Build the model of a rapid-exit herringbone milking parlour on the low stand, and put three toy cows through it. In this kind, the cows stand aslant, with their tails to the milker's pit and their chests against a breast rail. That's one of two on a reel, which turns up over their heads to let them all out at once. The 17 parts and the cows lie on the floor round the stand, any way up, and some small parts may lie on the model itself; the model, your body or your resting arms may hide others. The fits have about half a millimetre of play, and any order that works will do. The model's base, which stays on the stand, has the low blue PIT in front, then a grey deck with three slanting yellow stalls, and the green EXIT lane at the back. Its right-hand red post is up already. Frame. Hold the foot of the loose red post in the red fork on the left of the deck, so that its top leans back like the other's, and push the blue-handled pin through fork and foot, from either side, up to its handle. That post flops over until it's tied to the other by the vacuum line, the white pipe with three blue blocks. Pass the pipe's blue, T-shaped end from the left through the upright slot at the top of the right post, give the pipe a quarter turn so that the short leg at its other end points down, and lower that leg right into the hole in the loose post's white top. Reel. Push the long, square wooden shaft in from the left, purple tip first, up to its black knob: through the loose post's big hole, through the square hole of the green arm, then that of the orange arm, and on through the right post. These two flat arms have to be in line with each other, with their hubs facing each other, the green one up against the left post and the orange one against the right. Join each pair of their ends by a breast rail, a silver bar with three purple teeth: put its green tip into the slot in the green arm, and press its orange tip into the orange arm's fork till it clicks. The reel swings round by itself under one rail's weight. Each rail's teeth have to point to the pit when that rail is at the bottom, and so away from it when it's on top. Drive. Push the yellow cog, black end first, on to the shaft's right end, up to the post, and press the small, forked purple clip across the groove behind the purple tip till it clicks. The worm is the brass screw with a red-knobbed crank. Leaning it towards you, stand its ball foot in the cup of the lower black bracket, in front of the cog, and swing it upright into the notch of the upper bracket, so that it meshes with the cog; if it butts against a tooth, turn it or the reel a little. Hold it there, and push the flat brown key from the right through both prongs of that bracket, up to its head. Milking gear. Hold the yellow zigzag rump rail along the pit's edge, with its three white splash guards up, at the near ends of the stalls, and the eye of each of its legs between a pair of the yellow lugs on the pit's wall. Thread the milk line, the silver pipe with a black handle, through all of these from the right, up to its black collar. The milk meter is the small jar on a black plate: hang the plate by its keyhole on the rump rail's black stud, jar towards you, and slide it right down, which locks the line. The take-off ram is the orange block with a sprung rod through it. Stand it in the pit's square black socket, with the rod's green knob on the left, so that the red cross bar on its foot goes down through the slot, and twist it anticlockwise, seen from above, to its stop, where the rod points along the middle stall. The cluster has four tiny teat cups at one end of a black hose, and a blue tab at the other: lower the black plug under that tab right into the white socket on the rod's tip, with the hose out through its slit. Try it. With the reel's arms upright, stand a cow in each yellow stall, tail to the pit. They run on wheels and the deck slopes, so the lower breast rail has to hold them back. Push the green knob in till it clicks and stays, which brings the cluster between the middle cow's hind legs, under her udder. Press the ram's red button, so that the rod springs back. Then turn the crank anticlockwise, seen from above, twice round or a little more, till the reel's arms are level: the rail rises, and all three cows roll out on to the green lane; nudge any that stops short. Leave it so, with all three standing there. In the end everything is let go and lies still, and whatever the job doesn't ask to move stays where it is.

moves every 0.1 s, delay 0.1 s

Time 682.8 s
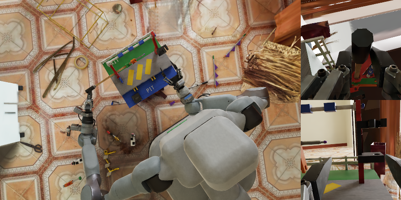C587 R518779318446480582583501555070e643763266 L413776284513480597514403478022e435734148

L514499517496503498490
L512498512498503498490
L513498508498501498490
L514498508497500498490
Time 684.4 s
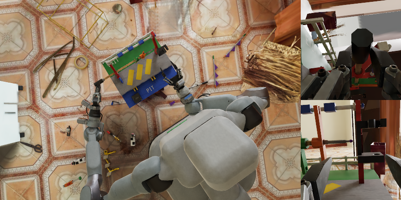C587 R518779318446480582583501555070e643763266 L426776293514489598507401488022e434732147

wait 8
L502499502
L505499504
L504499503
L505499503
L505499504
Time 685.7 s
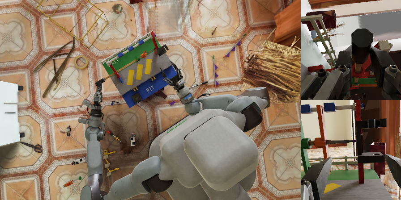C587 R518779318446480582583501555070e643763266 L427776294514489598507401488022e435732147

L505499503
L505499503
L505499504
L504499504
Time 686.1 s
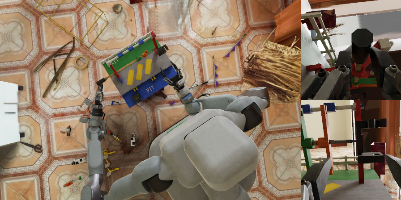C587 R518779318446480582583501555070e643763266 L429776295514489598507401488022e435733147

L501499502
hold
hold
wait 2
L509499507
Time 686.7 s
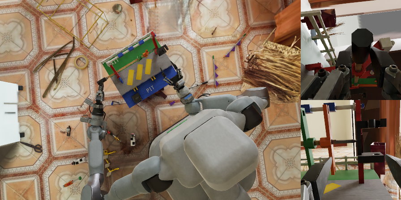C587 R518779318446480582583501555070e643763266 L430776296514489598507401488022e435733148

L517498511
L514498508
L511498507
L511499508
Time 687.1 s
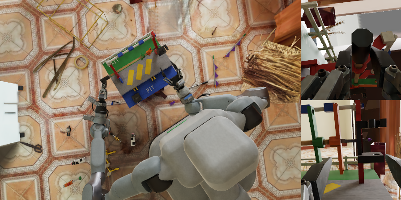C587 R518779318446480582583501555070e643763266 L435776299514489598507401488022e436735148

L513499508
L509499505
L506498504
L506499504
